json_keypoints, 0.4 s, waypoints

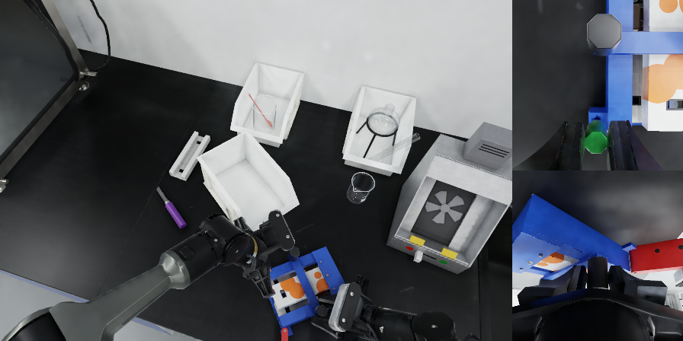R 331 -99 66, 8 71 -70, -99 10 0, 22. L 390 41 81, 22 -27 -94, -78 -63 0, 13. Camera 171 -8 790, 51 16 -84, 30 -95 1
{"right": {"points": [321.7, -184.6, 149.9, 351.8, -101.2, 66.4, 310.0, -96.8, 66.2]}, "left": {"points": [363.9, 73.4, 194.0, 377.1, 30.9, 81.3, 402.8, 51.5, 81.3]}}

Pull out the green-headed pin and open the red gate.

{"right": {"points": [321.2, -184.6, 150.1, 340.8, -100.4, 66.2, 320.9, -98.3, 66.0]}, "left": {"points": [363.3, 73.1, 181.3, 382.3, 34.1, 68.9, 397.9, 46.6, 69.0]}}
